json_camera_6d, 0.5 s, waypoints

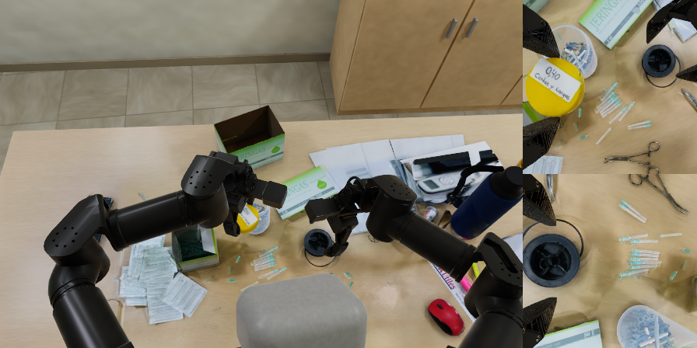R 156 185 1221, -35 56 75, -33 -82 46, 92. L -44 118 1125, 13 53 84, -36 81 -46, 78. Camera 1196, -1 -49 -87
{"right": {"position": [0.156, 0.185, 1.221], "rotation": [-0.875, 0.090, -0.476, -0.334, -0.823, 0.459], "gripper": 0.092}, "left": {"position": [-0.044, 0.118, 1.125], "rotation": [0.923, 0.248, -0.294, -0.364, 0.812, -0.456], "gripper": 0.078}}

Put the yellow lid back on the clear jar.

{"right": {"position": [0.158, 0.187, 1.223], "rotation": [-0.878, 0.079, -0.473, -0.323, -0.827, 0.460], "gripper": 0.092}, "left": {"position": [-0.033, 0.078, 1.141], "rotation": [0.914, 0.220, -0.341, -0.366, 0.812, -0.456], "gripper": 0.068}}
